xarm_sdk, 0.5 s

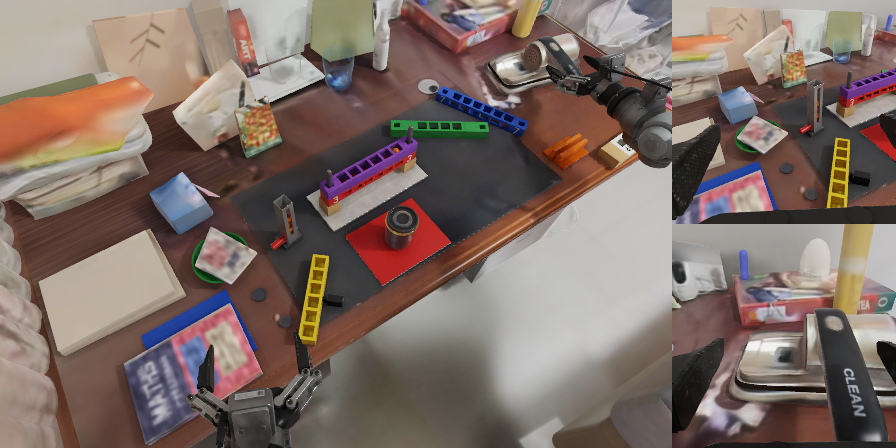R 758 -540 140, 98 -11 -17, -11 -99 2, 100. L 425 333 272, 92 -26 -28, -27 -96 -1, 100. Camera 231 308 814, 47 -22 -86, -44 -90 -1
right.set_servo_cartesian([758.1, -539.8, 139.5, 174.4, -80.2, -0.5])
right.set_gripper_position(845)
left.set_servo_cartesian([424.8, 333.5, 272.1, -178.8, -73.5, -17.0])
left.set_gripper_position(850)

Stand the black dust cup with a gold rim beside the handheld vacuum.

right.set_servo_cartesian([727.8, -472.4, 145.9, 175.6, -78.2, 2.2])
right.set_gripper_position(847)
